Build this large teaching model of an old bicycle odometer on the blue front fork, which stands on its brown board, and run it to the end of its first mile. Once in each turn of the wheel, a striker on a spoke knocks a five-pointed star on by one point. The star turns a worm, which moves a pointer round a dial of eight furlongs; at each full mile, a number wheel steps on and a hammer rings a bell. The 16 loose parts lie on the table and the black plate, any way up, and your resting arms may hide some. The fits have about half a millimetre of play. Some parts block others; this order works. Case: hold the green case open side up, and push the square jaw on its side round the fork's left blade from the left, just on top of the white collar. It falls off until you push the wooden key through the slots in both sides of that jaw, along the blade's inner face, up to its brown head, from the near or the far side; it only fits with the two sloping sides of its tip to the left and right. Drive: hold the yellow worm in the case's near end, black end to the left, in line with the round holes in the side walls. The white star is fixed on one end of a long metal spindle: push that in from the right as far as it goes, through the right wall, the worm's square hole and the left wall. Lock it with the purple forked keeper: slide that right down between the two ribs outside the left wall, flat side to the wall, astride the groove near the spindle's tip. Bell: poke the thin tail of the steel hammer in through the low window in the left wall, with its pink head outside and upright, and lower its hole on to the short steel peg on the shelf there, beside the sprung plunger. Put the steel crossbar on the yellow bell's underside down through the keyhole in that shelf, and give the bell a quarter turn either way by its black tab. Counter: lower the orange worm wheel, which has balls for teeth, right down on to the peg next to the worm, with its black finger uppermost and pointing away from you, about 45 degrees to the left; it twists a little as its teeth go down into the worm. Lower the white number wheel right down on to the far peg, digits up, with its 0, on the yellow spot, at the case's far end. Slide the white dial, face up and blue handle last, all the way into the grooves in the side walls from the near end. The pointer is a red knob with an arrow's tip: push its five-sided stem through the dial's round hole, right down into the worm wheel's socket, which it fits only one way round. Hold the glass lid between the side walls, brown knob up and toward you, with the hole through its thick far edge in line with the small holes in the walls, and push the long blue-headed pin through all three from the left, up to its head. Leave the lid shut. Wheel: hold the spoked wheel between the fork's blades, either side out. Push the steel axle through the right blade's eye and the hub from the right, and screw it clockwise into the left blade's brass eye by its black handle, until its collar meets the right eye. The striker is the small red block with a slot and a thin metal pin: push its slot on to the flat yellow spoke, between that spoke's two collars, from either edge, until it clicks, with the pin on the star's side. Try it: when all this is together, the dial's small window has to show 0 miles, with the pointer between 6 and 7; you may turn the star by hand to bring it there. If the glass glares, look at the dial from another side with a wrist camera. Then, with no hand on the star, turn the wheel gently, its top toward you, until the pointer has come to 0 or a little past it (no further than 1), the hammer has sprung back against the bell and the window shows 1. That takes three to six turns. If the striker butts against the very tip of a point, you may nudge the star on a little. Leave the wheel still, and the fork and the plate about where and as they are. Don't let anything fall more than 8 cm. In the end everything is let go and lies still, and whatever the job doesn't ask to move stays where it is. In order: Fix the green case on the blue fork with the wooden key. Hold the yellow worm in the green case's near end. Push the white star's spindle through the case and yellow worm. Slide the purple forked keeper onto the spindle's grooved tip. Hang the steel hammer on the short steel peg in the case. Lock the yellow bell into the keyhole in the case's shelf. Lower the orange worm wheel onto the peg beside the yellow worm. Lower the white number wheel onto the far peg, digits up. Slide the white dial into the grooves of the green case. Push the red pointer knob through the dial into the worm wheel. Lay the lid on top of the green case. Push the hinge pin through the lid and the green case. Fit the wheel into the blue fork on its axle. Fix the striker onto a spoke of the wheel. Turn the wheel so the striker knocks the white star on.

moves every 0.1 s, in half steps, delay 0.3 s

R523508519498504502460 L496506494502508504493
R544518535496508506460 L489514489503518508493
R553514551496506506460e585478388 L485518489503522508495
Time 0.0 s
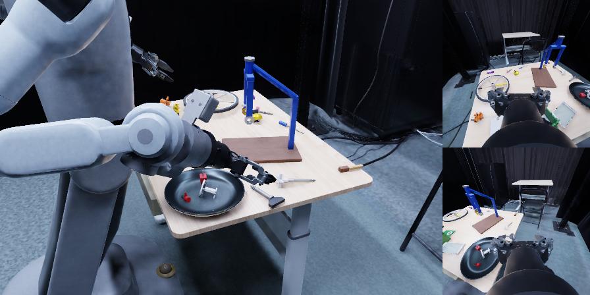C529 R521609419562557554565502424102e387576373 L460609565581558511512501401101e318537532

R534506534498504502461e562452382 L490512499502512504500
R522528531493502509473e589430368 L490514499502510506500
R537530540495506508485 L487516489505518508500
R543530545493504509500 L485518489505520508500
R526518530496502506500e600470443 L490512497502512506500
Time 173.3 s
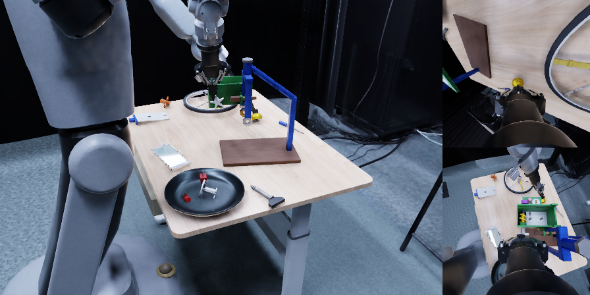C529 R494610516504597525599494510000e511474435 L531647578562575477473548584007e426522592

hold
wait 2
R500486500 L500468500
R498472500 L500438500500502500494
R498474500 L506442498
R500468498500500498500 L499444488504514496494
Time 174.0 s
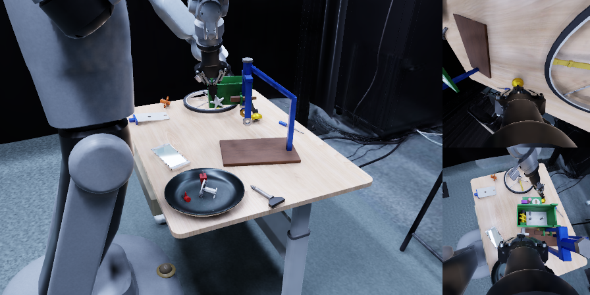C529 R494609516503597525599494510000e511473435 L531647578562575478472548583007e426521592

R498456494 L487432481508526495494
R504466470499500486500 L493424480507532491494
R510488439498500474500 L489440479508532493494
R500500444497498480500 L489466487506520498494
R502506442497498480500 L493462486506520496494
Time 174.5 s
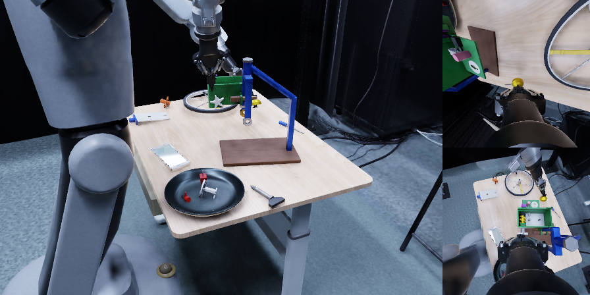C529 R494601515506596526599491509000e508468432 L529631576561575473485545588007e419513594

R510510435498500474500 L489456481506528496494
R500512438495500480500e508506495 L495458488506522496494e498472496
R496506468495500492500e519518487 L493454488508524493494e498468494
R495502492 L487446481510534493494
L489438479509536491494
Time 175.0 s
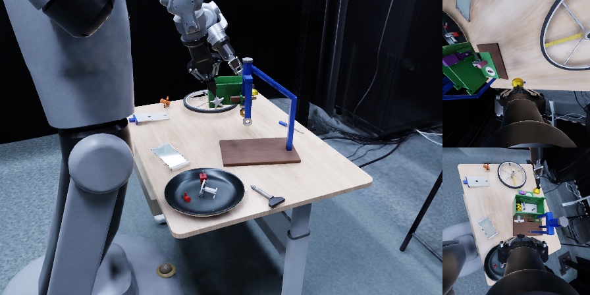C529 R497601501527593524595470509000e503462431 L526620572556574463508539592007e415506594

L487442481510536493494
L487452481510536493494
Re511510491 L489458483509536491494
Re511512491 L489466485509534491494
L489472485512534493494
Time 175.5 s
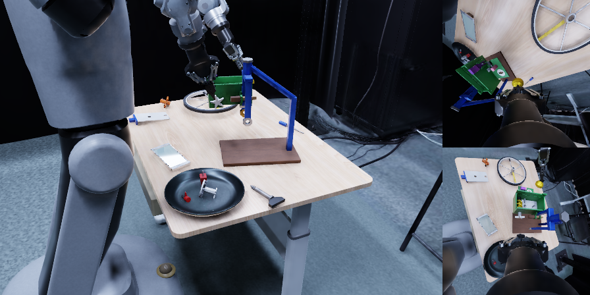C529 R496602499529593523594468509000e505464429 L522608567547575453538530587007e414498592

L489480483512536493494
L489484483510536493494
L487492485510536493494
L489494485511536491494
L487500485512536493494e529480486
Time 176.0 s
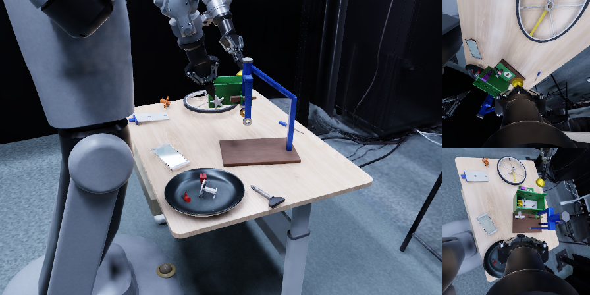C529 R496602498529593523594469509000e507466428 L517601562535577447567519572007e417494590

L487502483510536493494e531482484
L487506485510534493494
L485508485510534493494
L491504489506520498494
L495502490506518498494
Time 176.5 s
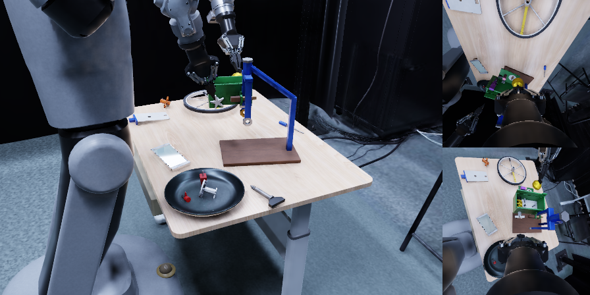C529 R496602498529593523594468509000e507466428 L513602557521580445588509546007e424490587

L491504489508524495494
L493504486506522496494
L495502490502512498494
L495502492502512498494
L493502490504514498494
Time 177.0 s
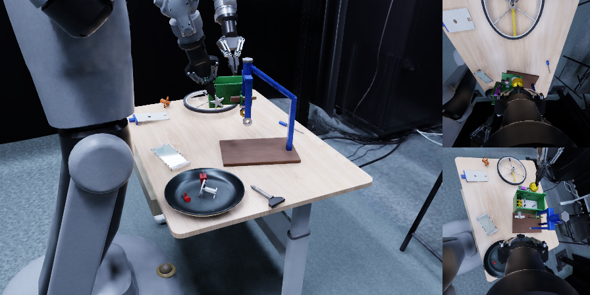C529 R496602498529593523594468509000e507466428 L510604555513584447596502526007e428489585

L493502488504516498494
L495502488504516498494
L495502490504514498494
L495500492502508498494
L500498494
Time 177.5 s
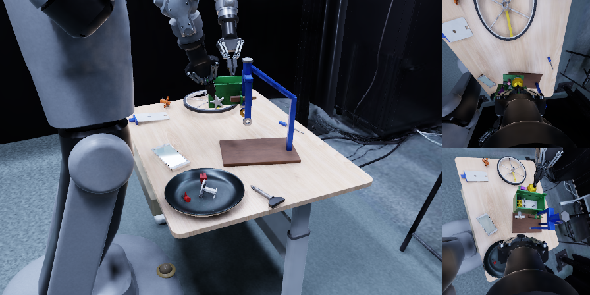C529 R496602498529593523594468509000e507466428 L509605553508585448599500515007e430489584

L502496498
L502496500
L502496500
L502496500
hold
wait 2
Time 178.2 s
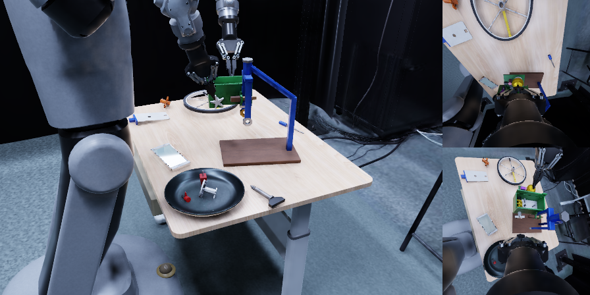C529 R496602498529593523594468509000e507466428 L508605552506586449600499510007e431488584

L502500498
L502502498
L502504498
L502504498
L502508500
L502510500
L500512500
L500512500
L500512500
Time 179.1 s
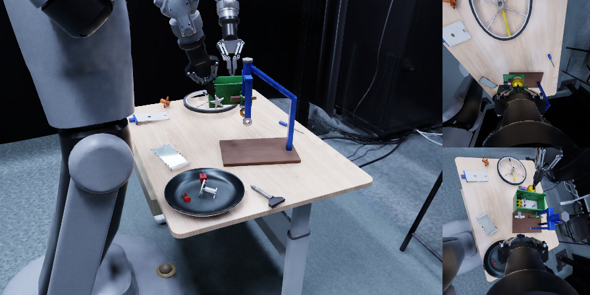C529 R496602498529593523594468509000e507466428 L508606552506586449600499510007e431489584

L500512500
L500512500
L500512500
L500508500
L500504500
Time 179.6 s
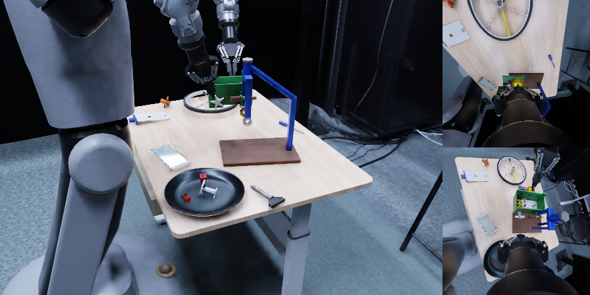C529 R496602498529593523594468509000e507466428 L508608552506586449600498510007e432490584

hold
hold
L500500500
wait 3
L500500500500484500494
L500500500500470500494
L500500498500466500494
L500500498500464500494
L500500498498464500494
